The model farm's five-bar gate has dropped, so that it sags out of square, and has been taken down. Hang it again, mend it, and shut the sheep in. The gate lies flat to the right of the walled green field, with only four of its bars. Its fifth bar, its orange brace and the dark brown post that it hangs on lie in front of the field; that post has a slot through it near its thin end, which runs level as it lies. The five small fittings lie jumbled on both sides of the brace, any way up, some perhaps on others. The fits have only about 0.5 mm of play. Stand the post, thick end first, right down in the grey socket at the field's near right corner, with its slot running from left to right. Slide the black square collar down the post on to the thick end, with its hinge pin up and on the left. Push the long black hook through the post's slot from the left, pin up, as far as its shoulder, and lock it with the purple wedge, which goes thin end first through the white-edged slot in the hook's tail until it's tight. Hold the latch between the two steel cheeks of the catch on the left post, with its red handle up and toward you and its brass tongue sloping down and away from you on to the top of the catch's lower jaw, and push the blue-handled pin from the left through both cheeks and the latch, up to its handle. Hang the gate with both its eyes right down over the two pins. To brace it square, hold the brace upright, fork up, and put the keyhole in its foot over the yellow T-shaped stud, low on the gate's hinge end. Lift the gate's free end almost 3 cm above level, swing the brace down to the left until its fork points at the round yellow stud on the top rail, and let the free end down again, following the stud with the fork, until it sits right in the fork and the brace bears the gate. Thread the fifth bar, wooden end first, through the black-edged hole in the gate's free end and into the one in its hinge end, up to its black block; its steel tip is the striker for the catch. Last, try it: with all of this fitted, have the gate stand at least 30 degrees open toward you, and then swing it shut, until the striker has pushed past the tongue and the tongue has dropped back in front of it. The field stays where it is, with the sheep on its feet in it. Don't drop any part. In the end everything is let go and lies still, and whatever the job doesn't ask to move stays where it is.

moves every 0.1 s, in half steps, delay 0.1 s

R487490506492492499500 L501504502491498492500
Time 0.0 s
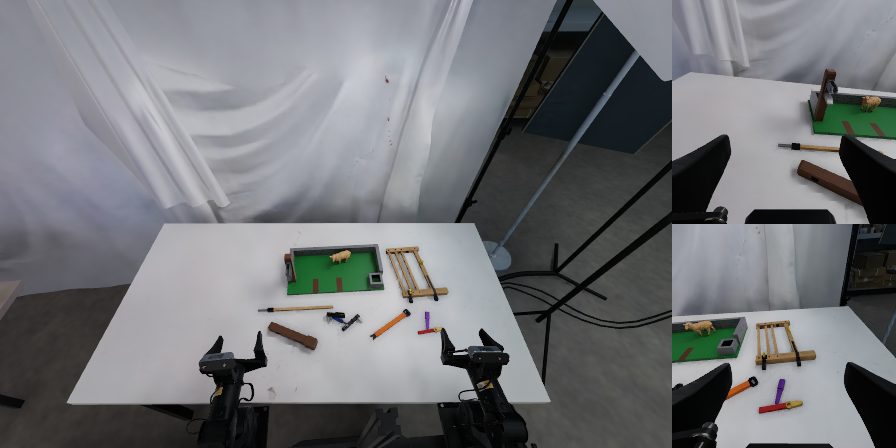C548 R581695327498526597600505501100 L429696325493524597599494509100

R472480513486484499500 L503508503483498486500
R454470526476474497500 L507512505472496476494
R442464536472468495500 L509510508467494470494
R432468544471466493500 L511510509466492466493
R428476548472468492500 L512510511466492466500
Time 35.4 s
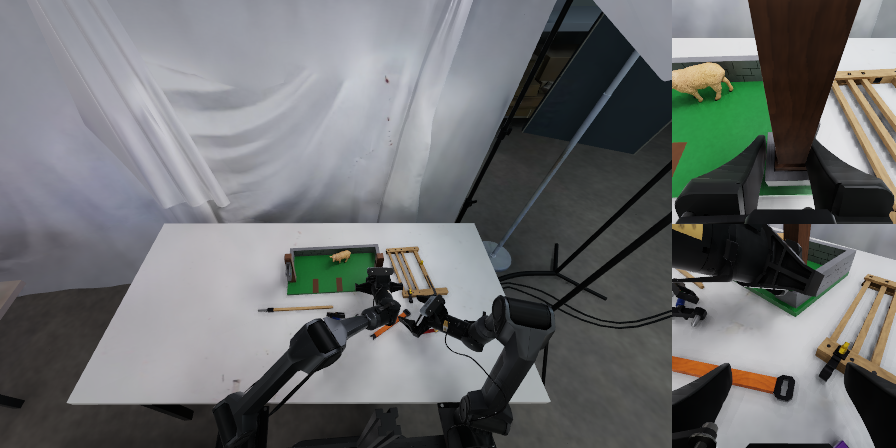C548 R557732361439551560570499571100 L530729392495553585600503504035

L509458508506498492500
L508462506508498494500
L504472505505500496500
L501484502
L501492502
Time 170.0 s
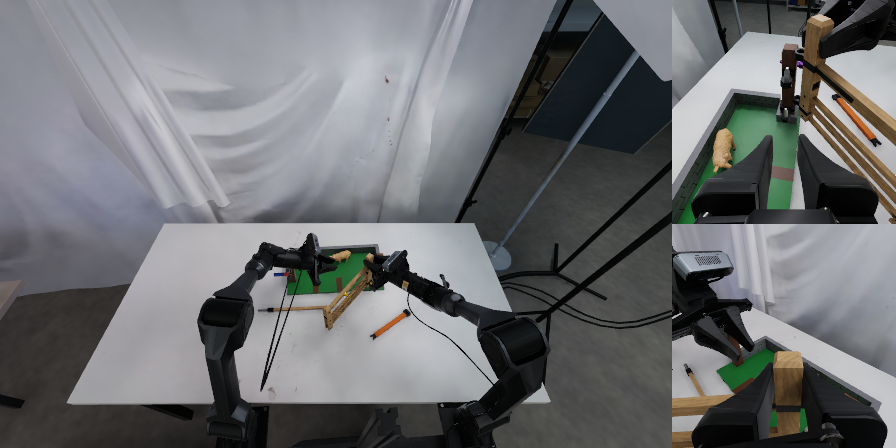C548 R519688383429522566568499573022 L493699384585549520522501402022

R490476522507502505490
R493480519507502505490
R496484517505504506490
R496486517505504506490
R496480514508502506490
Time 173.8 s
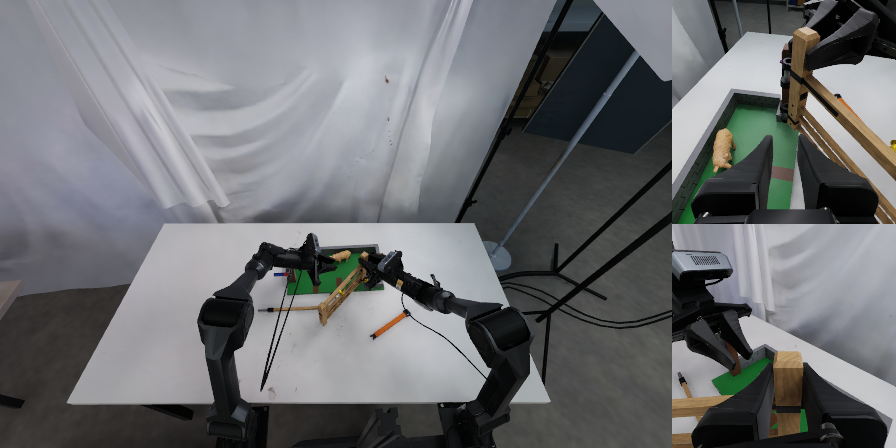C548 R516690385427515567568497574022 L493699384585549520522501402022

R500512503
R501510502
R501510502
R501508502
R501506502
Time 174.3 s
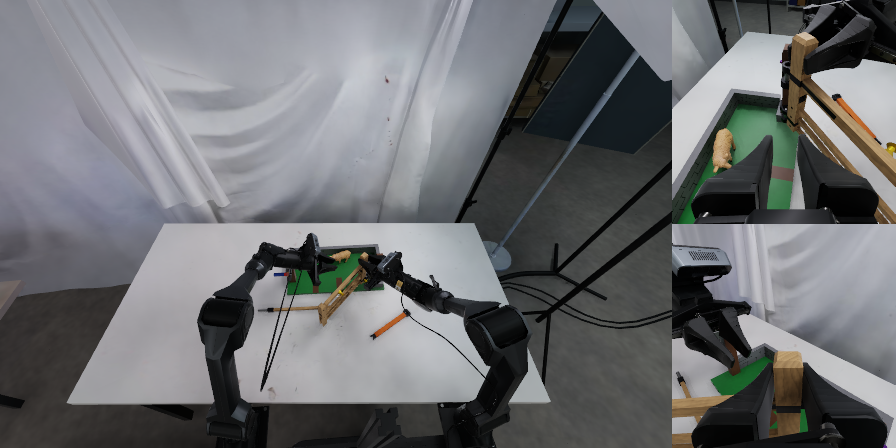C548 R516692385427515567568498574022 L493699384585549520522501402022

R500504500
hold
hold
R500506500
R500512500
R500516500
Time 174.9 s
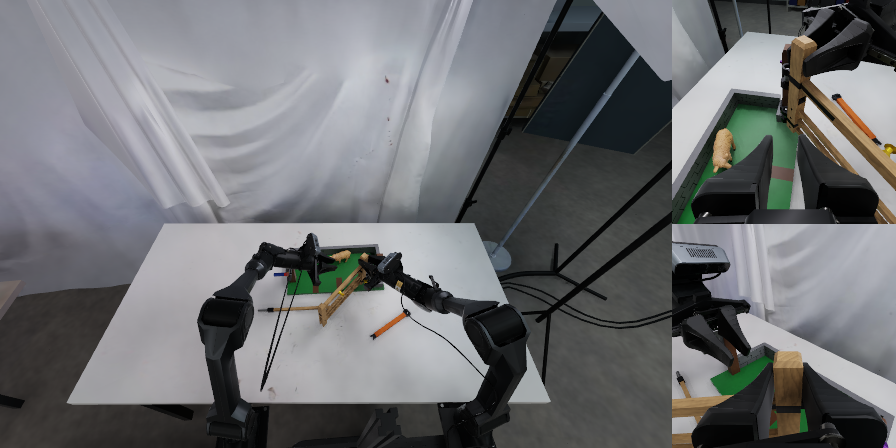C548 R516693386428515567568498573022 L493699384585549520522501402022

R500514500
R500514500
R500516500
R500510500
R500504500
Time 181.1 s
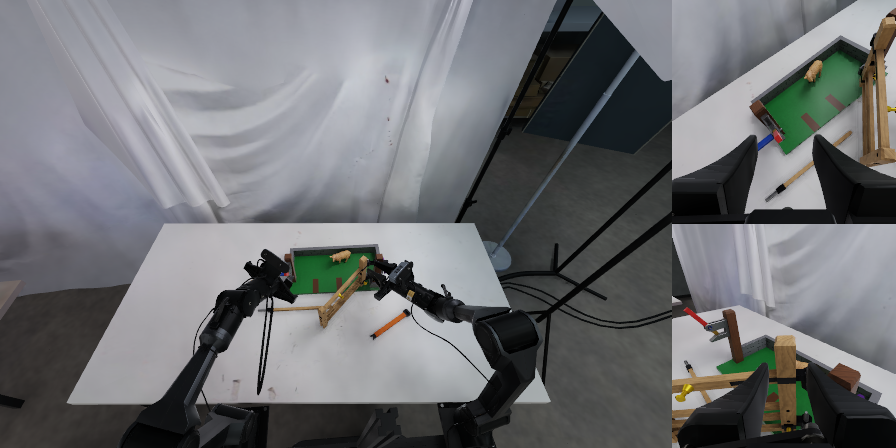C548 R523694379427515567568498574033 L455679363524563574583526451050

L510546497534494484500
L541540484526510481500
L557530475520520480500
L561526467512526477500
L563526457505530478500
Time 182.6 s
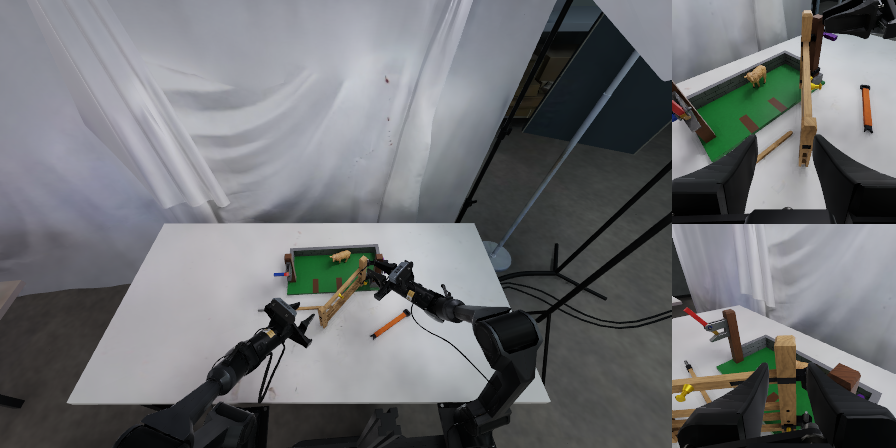C548 R523694379427515567568498574033 L472701345554546571578506437050

L519504482498510494500
L519502482498510494500
L520504480498510494500
L518502485499510496500
L517500489500508497500
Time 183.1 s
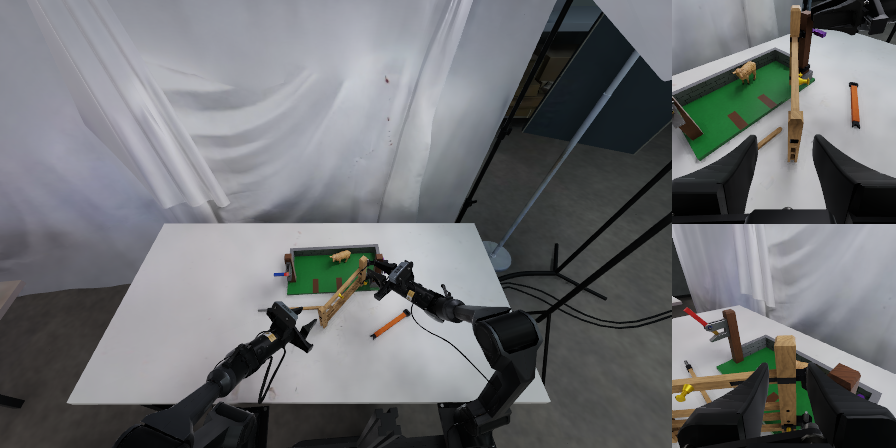C548 R523694379427515567568498574033 L474703342557547567576502435050

L513496494500506497500
L510496494500506497500
L509496495500506497500
L507496496
L506496498
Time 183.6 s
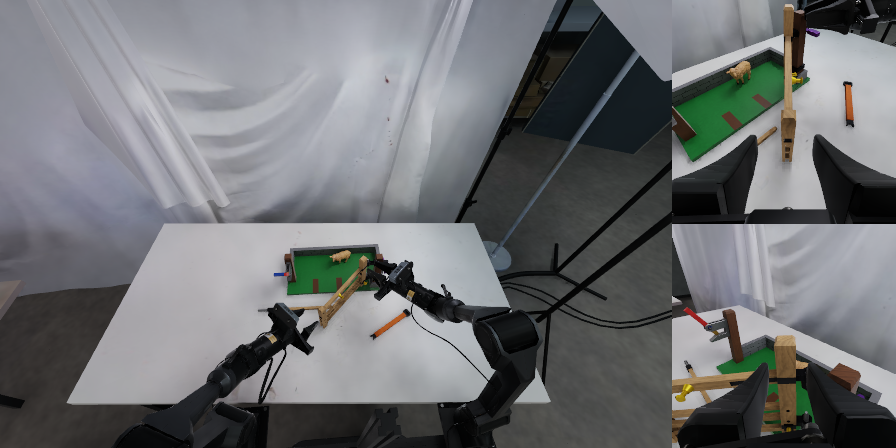C548 R523694379427515567568498574033 L475703340559547566574501433050

L503498500
hold
hold
hold
hold
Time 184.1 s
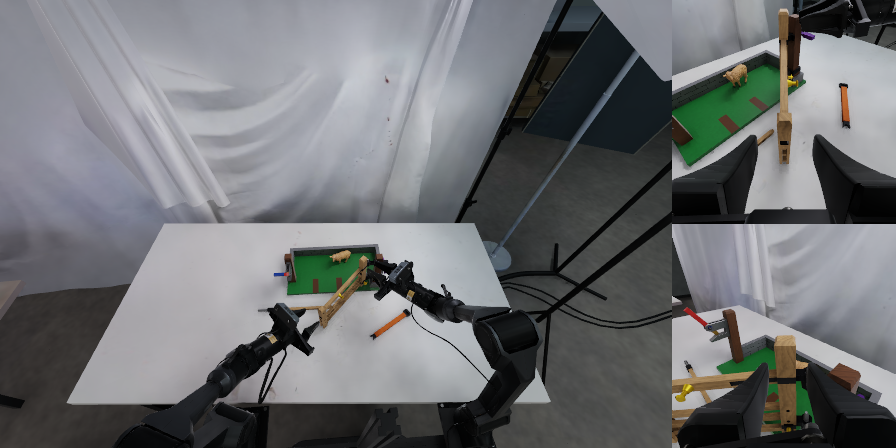C548 R523694379427515567568498574033 L476702340561546565573501431050

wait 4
L512508514
L522516526499498498500
L521510524
L522506526
L522502526
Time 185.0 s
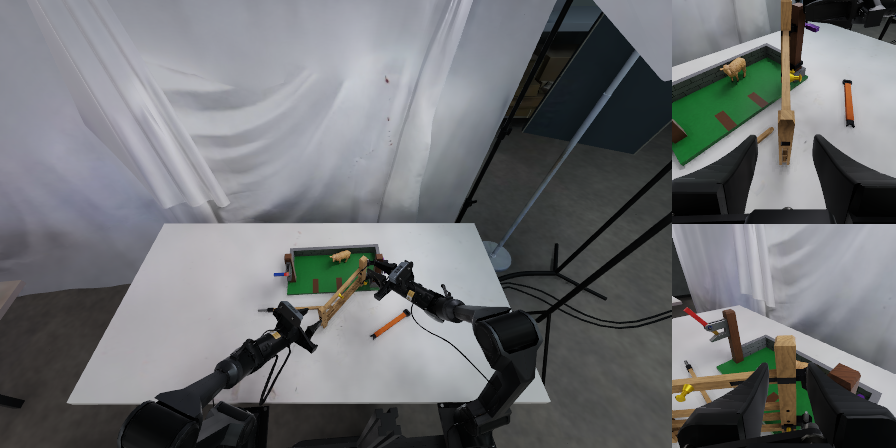C548 R523694379427515567568498574033 L478706343560548564574500432050

L518500521
L518500519
L520500517
L520500517
L514496514
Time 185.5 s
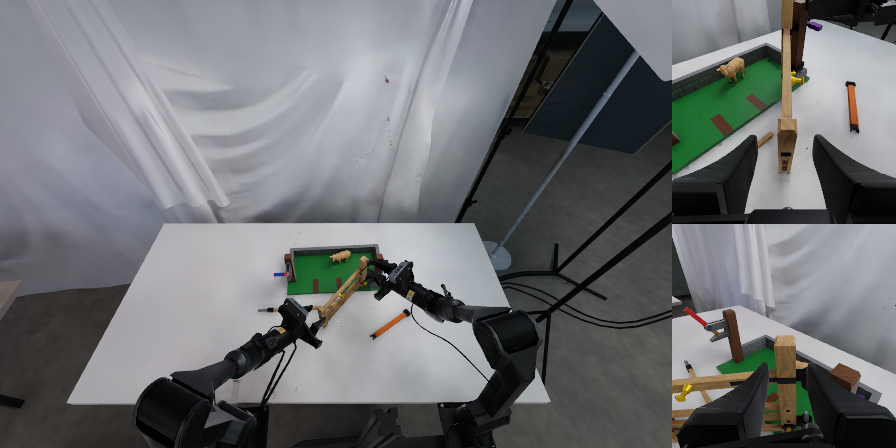C548 R523694379427515567568498574033 L481709346560548564574499432050

L513496512
L513496512
L514498514
L514498514
L513494510
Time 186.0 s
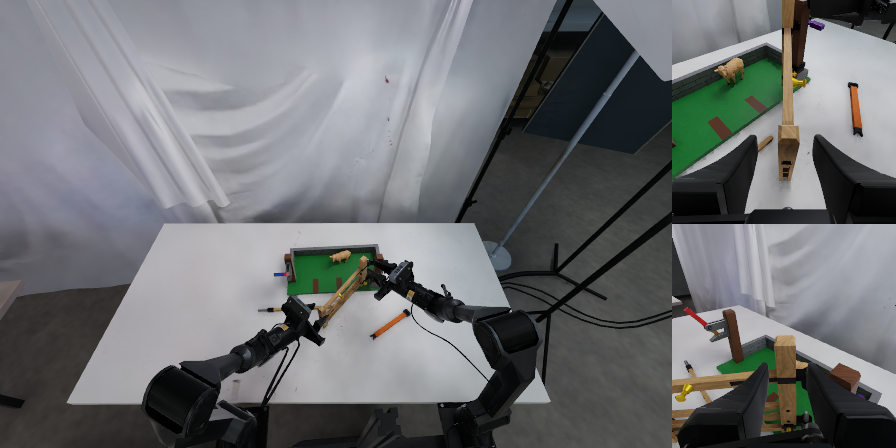C548 R523694379427515567568498574033 L483710348560548564574499432050

L511492507
L507492505
L505492503
L505492503
L505492503
L505492503503502497460
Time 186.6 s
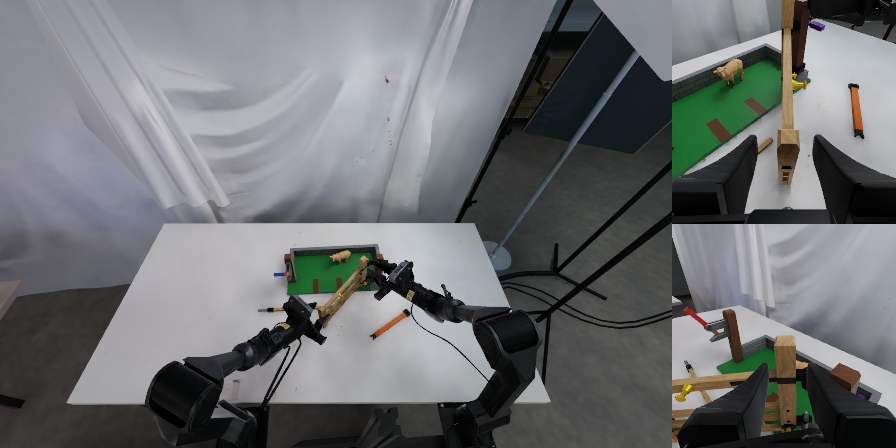C548 R523694379427515567568498574033 L484710349560547565574500432050

L504496502502500499460
L503498500502500499465
L500500500500500500484
L500500500500500500484
L500500500500500500484
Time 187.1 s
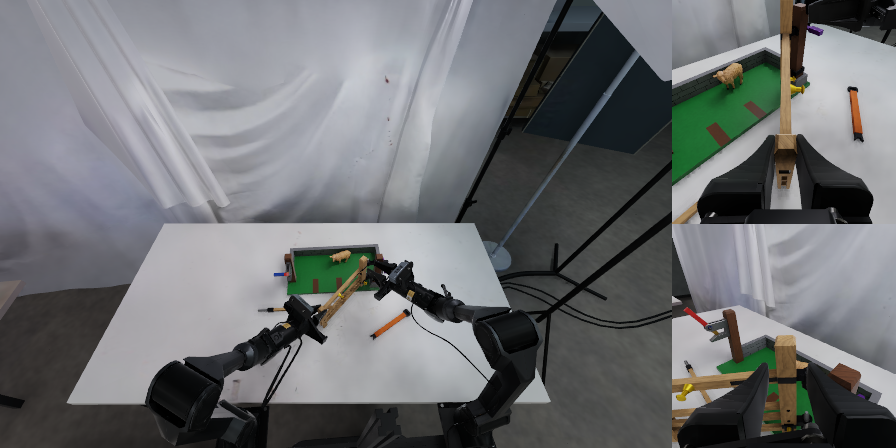C548 R523694379427515567568498574033 L484709349560546565573500432017

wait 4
R496516493499500490505 L494500505500504500490
R494530487500502479505 L486498512500508500490
R492550478500500466500 L484496516501512502490
R492562475500500456500 L483496517501514502490
R495564481498500452500 L483496517501514502490
R496562485497500450500 L483496517501514502490
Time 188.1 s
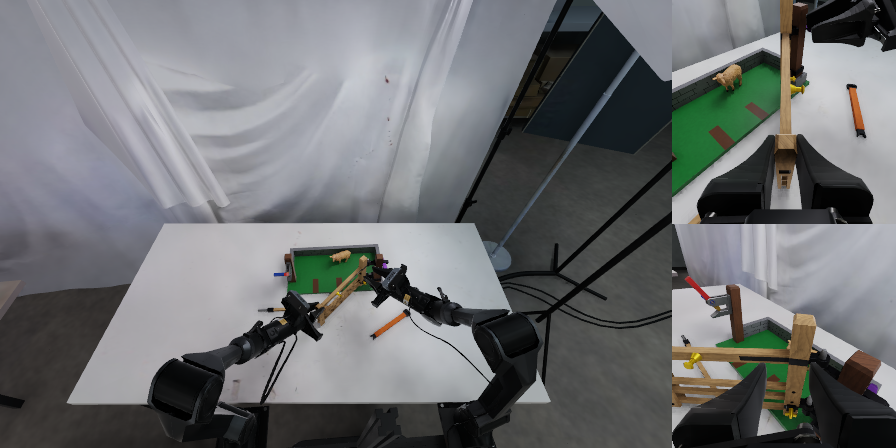C548 R521701375430527566565486575037 L482709352564546561569501428018

R498558491497500450500 L489496512500510500490
R497552497498498452500 L494496505500506500490
R500542500500496453500 L497496503
R500538500500494453500
R500536494498492452500
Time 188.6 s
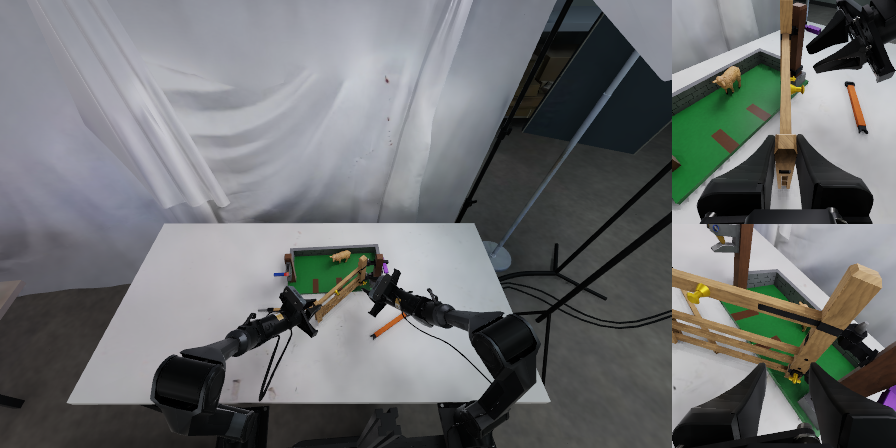C548 R520712372441550563554466577037 L480709354567547558565501424018

R502534490497492453500
R505532488497492453500
R508528485497490453500
R509526482495490454500
R512522480494488455500
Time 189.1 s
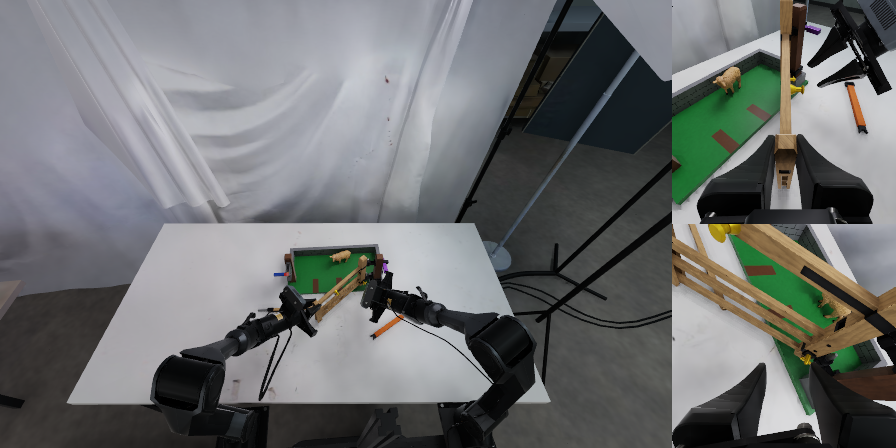C548 R520718369455568558533452582037 L480709354567547558565501424018

R512518477494488455500
R514516473493488454500
R514514470493486454500
R517510467491484455500
R520506465491482455500
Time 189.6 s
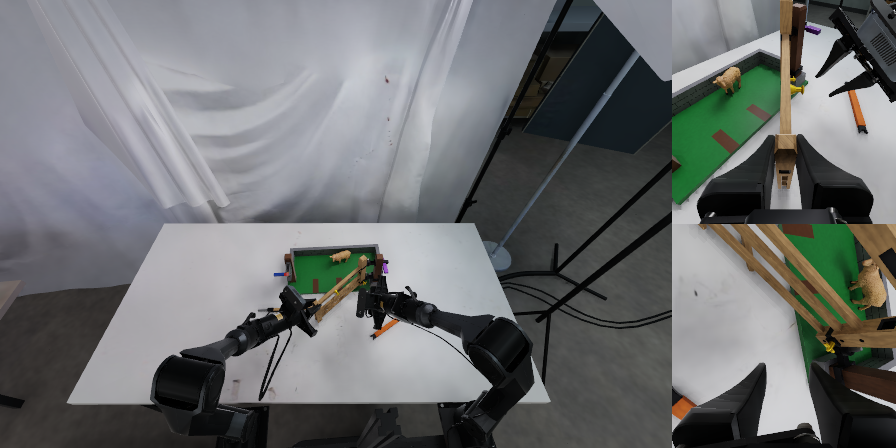C548 R522722364473582551510450586037 L480709354567547558565501424018

R520504462488482455500
R522504461487482456500
R522506461485482458500
R520512462485482458500
R522518464482482457500
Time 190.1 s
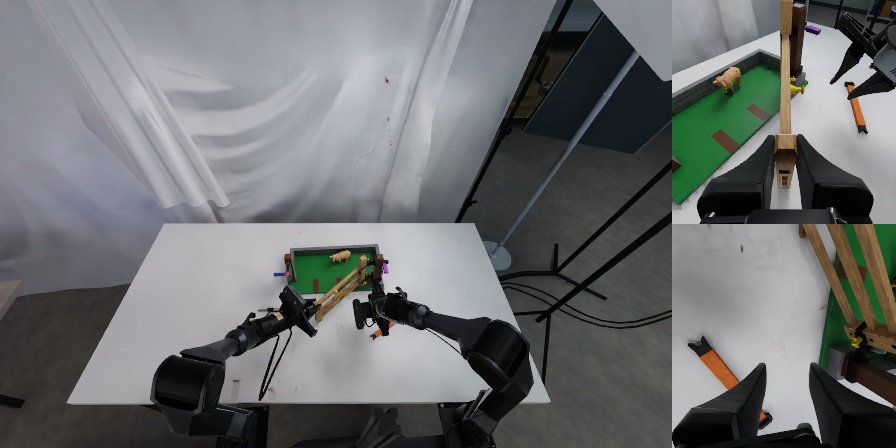C548 R526722357492590543482457588037 L480708354567547558565501424018

R521526466482482457500
R524532467481480456500
R524530467480480457500
R524526469479482460500
R519520476484488469500
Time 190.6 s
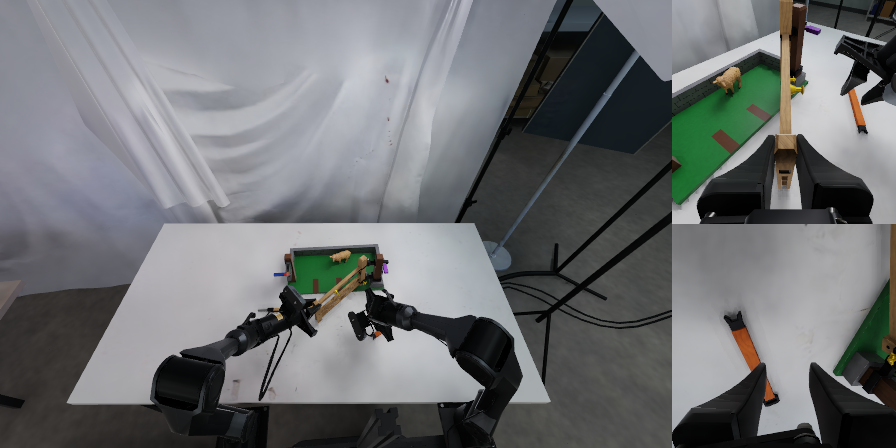C548 R528726351511593534460473588037 L480708354567547558565501424018

R516516479485490473500
R514514480487490475500
R516512479487488475500
R514512480488492479500
R514510480486492478500
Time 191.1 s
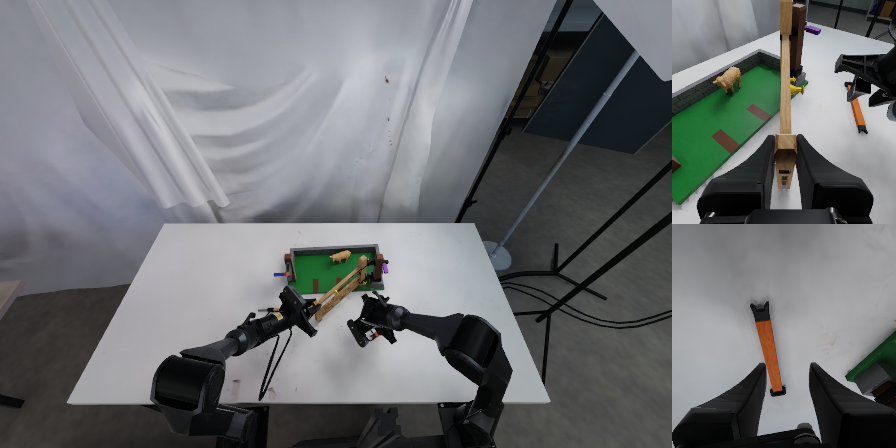C548 R531728348524593528448488585037 L480708354567547558565501424018

R514510480488490476500
R514508483488492479500
R511508485491496486500
R509506492495500491500
R506506492495502494500
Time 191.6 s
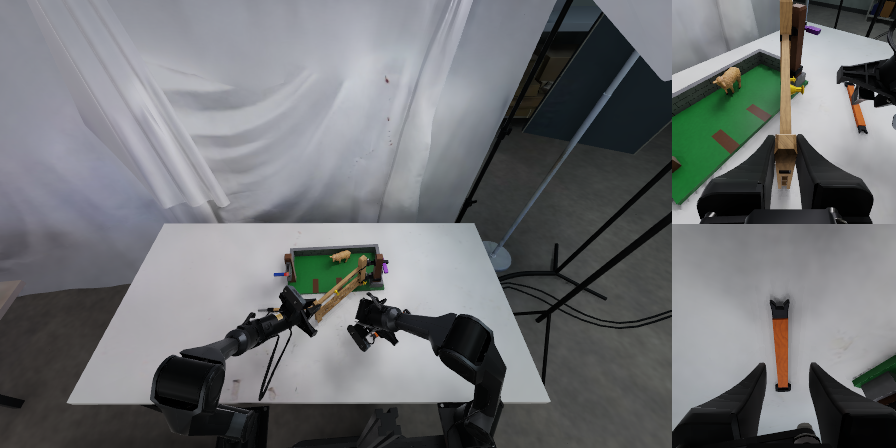C548 R532729346530592526444496582037 L480708354567547558565501424018

R506506492495502494500
R508506494495502494500
R505504493
R502502496
hold
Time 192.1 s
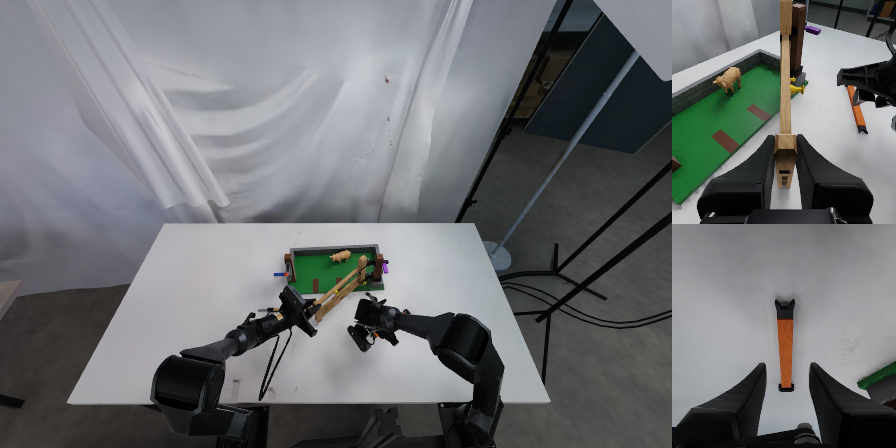C548 R533730345533591524444499583037 L480708354567547558565501424018

hold
hold
hold
R505516503
R511530507
R512538508
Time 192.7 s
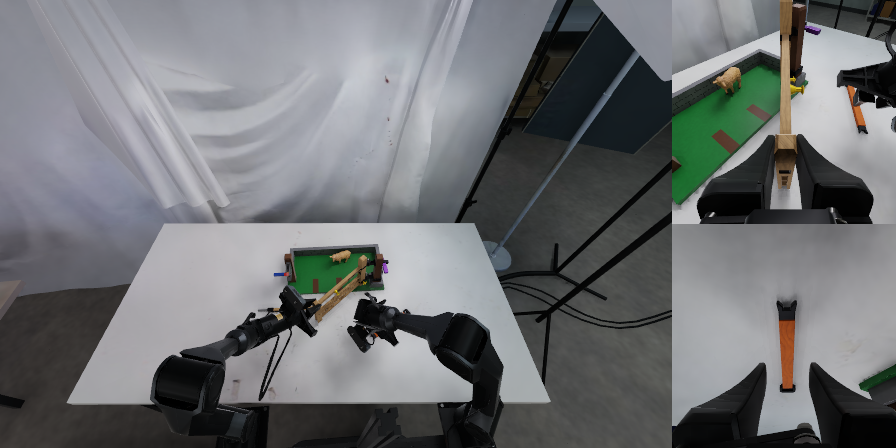C548 R533731345533591523444500583037 L480708354567547558565501424018

R511530507
R512526511
R512524511
R512524511
R512520508502498499500
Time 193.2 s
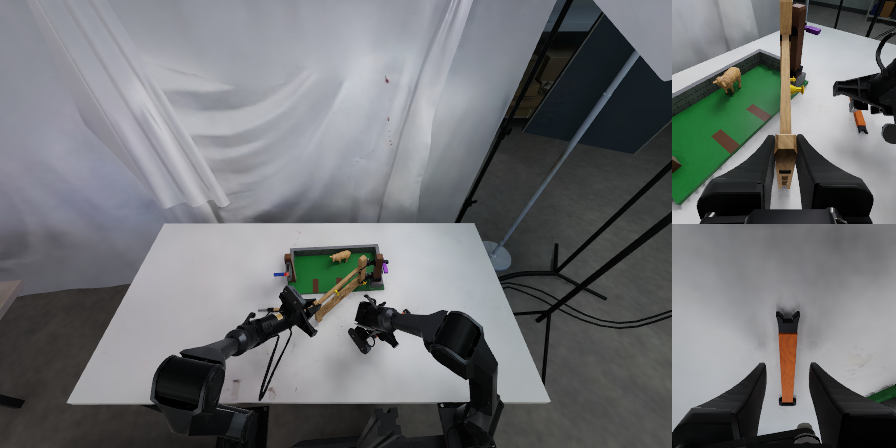C548 R533736346533592522444500583037 L480708354567547558565501424018

R512520508
R513520510
R513520510
R512516508
R508512506
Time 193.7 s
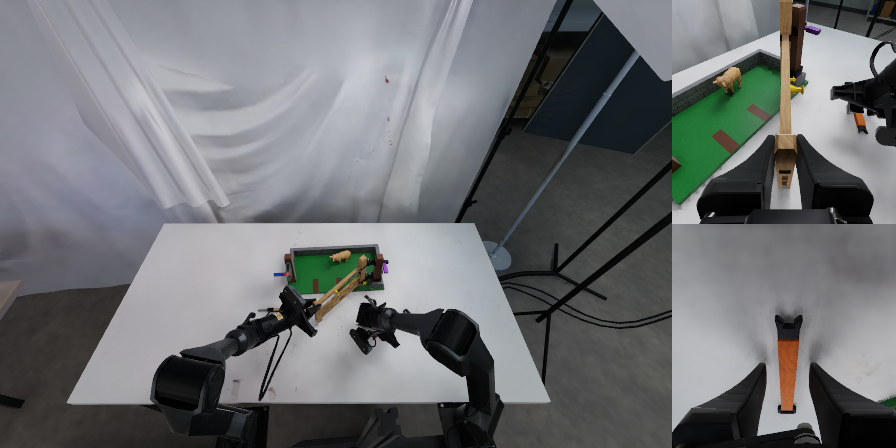C548 R535739347534592522443501582037 L480708354567547558565501424018

R507508505
R507506505
R507504505
R507504505
R505504503
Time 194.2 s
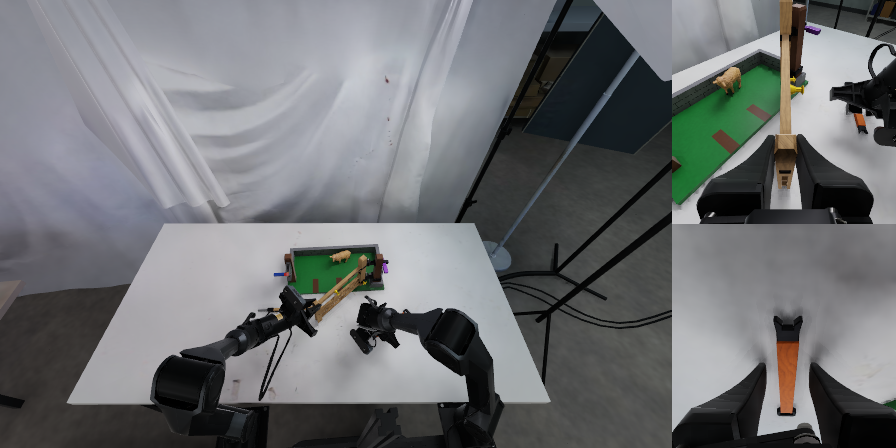C548 R535740347533591523443501582037 L480708354567547558565501424018

R504502502501500502463
R503500500500500500463
R502500499500500500477
R502500499500500500486
R502500499500502500486
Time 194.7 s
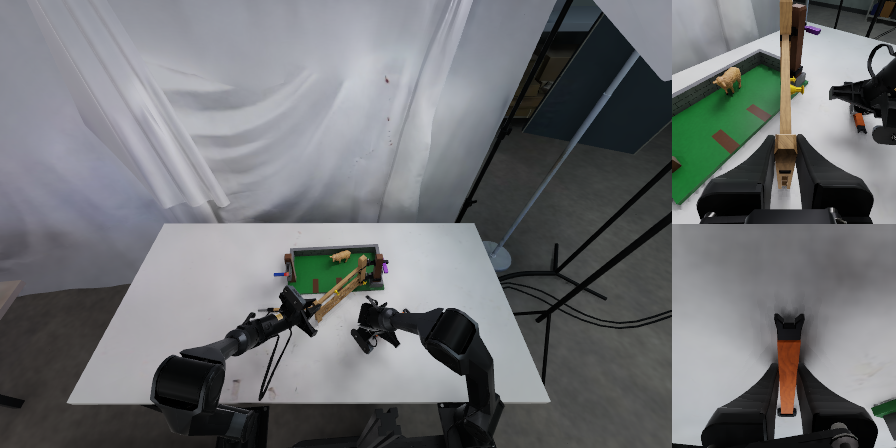C548 R536740347533591524443500582014 L480708354567547558565501424018

R502500499500500500486
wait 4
R502472499
R502446499
R494440502503508510490
R488442507507516520490
R478456514511522532490
R473466518514526538490
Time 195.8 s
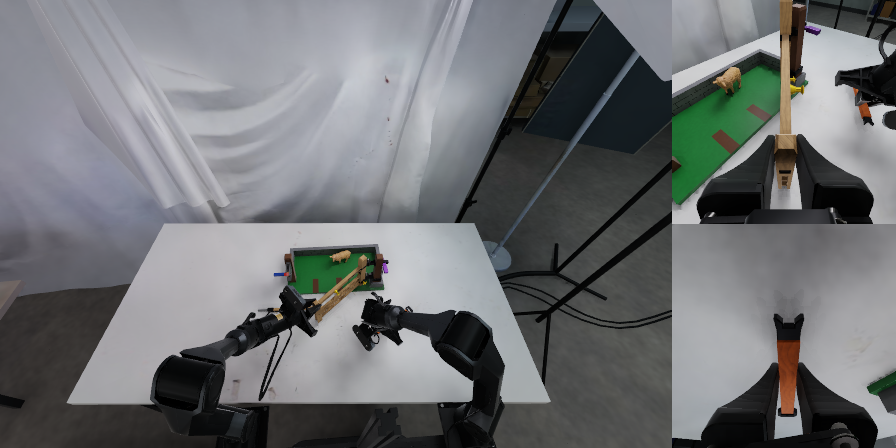C548 R536733347530592524446495584014 L480708354567547558565501424018

R470472520516528541490
R468472521516530544490
R468468521516530544490
R470466523516528544490
R471462524516528544490
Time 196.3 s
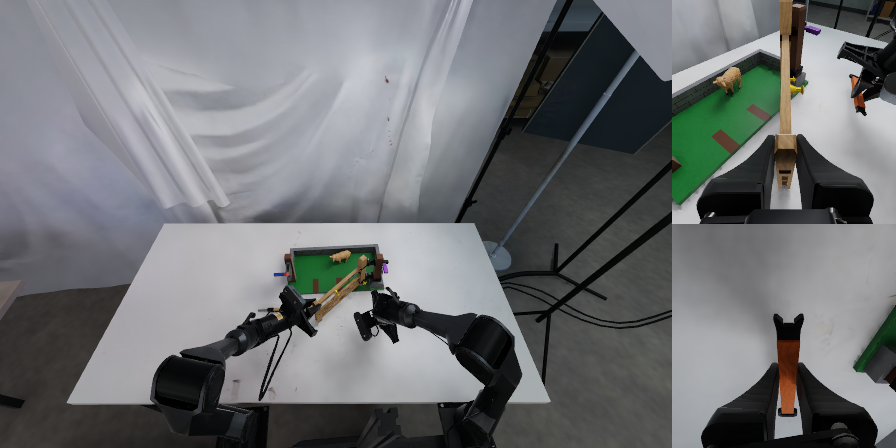C548 R533728351511595529467476591014 L480708354567547558565501424018

R471458524516528544490
R472454526515530545490
R472452526515530545490
R474450528515528545490
R475448529515528545490
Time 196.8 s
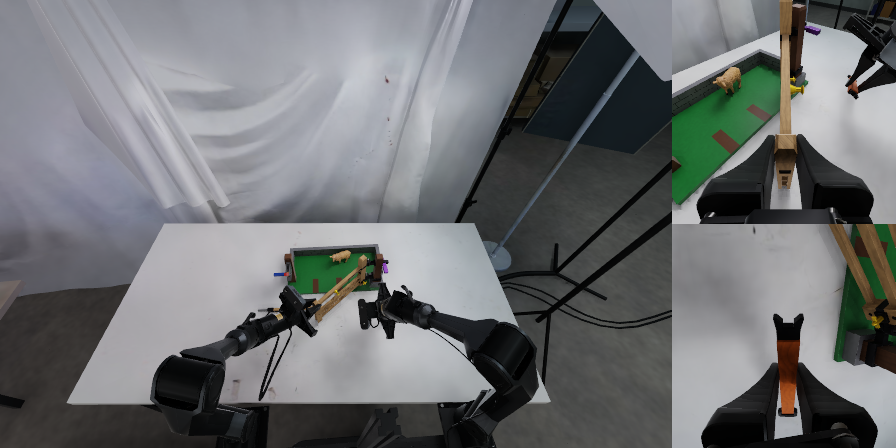C548 R530722354493592538493462592014 L480708354567547558565501424018

R476446531516528547490
R480444532516528547490
R480448538516528547490
R481454542517528545490
R480460548516528547490
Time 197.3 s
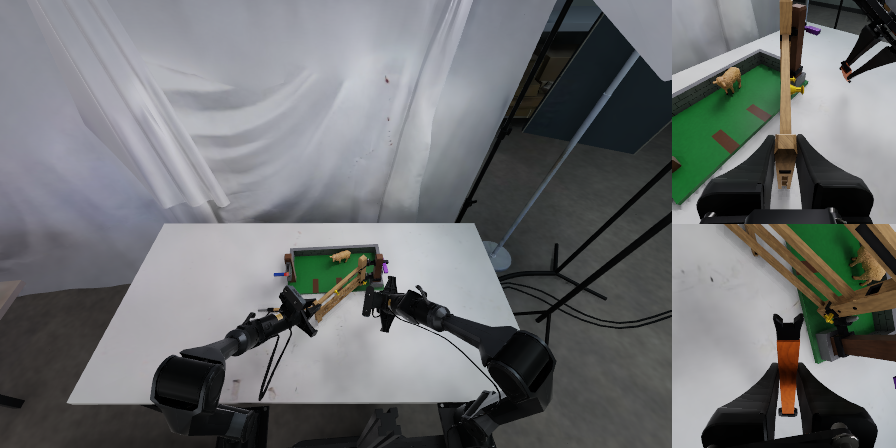C548 R528715359477585548522456587014 L480708354567547558565501424018

R480464551517526548490
R481462552517524548490
R482464550516522550490
R481466545513520549490
R482468541512518548490
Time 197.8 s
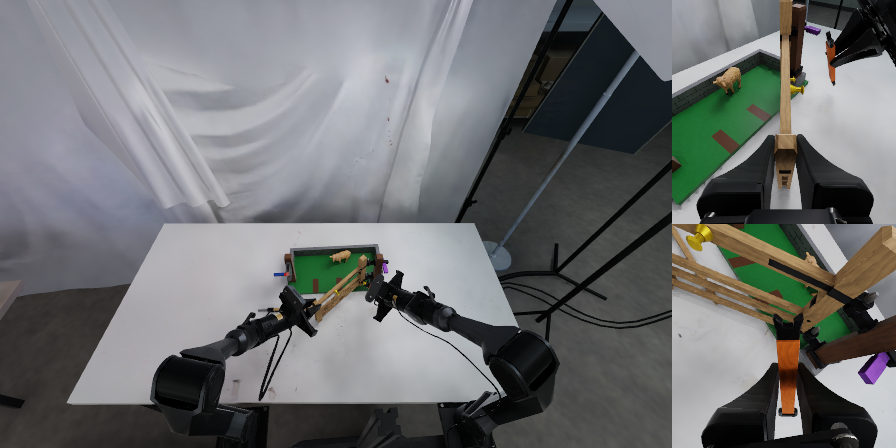C548 R527711368463571560551461577014 L480708354567547558565501424018

R484466537508516550490
R484464534508514550490
R485462529507512552490
R485460526506510550490
R486460520504508549490
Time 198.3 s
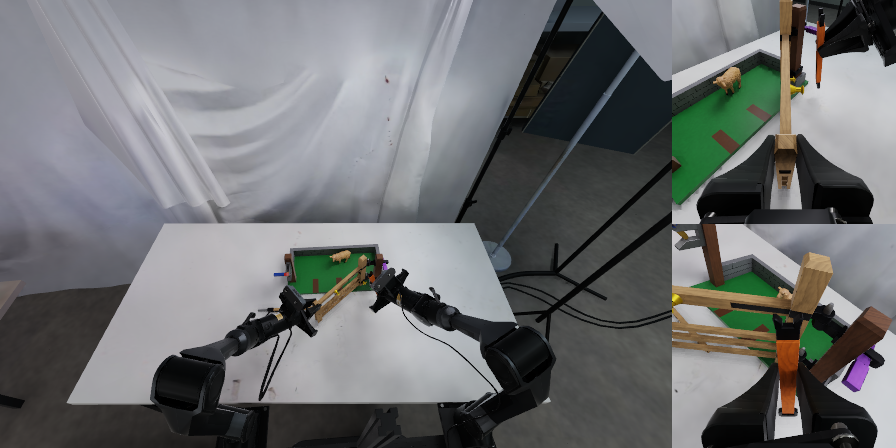C548 R525707373451555568570478568014 L480708354567547558565501424018

R486462517503506544490
R484470516505502530490
R483476520504500517490
R481482521505498509490
R481480524505498506490
